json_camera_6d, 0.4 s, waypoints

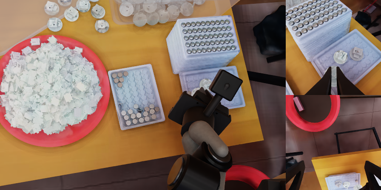R 241 181 586, -24 22 95, -97 -2 -24, 90. L 124 -3 691, 22 -53 82, 88 47 7, 7. Camera 710, 20 -23 -95
{"right": {"position": [0.241, 0.181, 0.586], "rotation": [0.032, 0.975, -0.221, -0.971, -0.022, -0.237], "gripper": 0.090}, "left": {"position": [0.124, -0.003, 0.691], "rotation": [0.425, -0.705, -0.568, 0.878, 0.472, 0.072], "gripper": 0.007}}

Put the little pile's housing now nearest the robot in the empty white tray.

{"right": {"position": [0.241, 0.181, 0.586], "rotation": [0.032, 0.975, -0.221, -0.971, -0.022, -0.237], "gripper": 0.090}, "left": {"position": [0.135, 0.001, 0.706], "rotation": [0.445, -0.688, -0.573, 0.866, 0.494, 0.079], "gripper": 0.000}}
